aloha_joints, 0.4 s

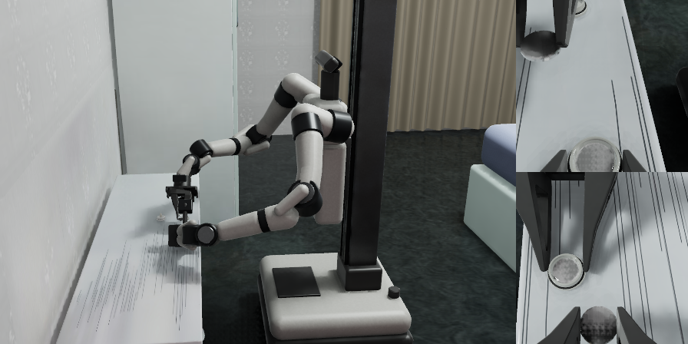R joints -28 22 -41 -103 2 37 -55, 516 96 55, 4 74 -67, 100 -4 1, 18. L joints -15 49 -22 -87 22 -13 -78, 494 155 12, -4 -89 -45, -100 5 0, 28. Torso joints 243. Base. Camera 410 1812 826, -8 -94 -34, -100 8 0
[-0.264, 0.855, -0.385, -1.519, 0.391, -0.230, -1.354, 0.31, -0.484, 0.381, -0.712, -1.805, 0.028, 0.645, -0.958, 0.20, 0.243, 0.000, 0.000, 0.000]

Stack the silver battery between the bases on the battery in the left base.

[-0.264, 0.855, -0.385, -1.519, 0.391, -0.230, -1.354, 0.26, -0.469, 0.363, -0.739, -1.813, 0.025, 0.657, -0.928, 0.17, 0.243, 0.000, 0.000, 0.001]
